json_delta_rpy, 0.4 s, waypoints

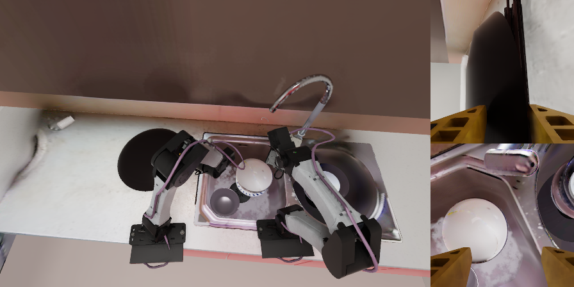R 219 -234 331, 42 -24 -87, -49 -87 0, 56. L 309 141 246, 61 71 -36, -3 -43 -90, 32. Camera -163 36 1095, 52 -3 -85, -4 -100 1

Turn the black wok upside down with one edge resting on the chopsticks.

{"right": {"position": {"x": 0.0, "y": 0.1, "z": -0.3}, "rotation": {"roll": 0.0, "pitch": 0.1, "yaw": 0.0}}, "left": {"position": {"x": -1.0, "y": -45.2, "z": 15.9}, "rotation": {"roll": -4.3, "pitch": -0.5, "yaw": -0.3}, "grip": 0.52}}
